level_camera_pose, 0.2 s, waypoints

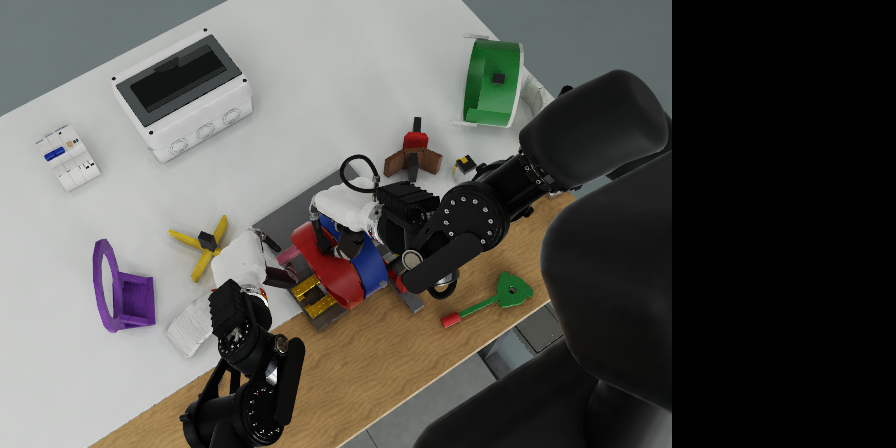R -13 993 429, -58 68 -44, -63 -2 78, 14, tips -110 118 150, -123 159 165, -106 114 121, -122 112 104, -143 110 95. L -77 1079 447, 66 59 47, -59 3 80, 24, tips 48 114 186, 51 174 197, 52 125 145, 71 130 131, 93 133 126. Camera 1173, 0 91 42, 100 0 0
R497748357442568456437498578014t500500500i500500500m500500500r500500500l500500500 L481770362566559547441503580024t500500500i500500500m500500500r500500500l500500500

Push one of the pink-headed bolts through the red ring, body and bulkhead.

R497748357442568456437498578000t500499500 L477768359567558547441503581032t500499500i500501500
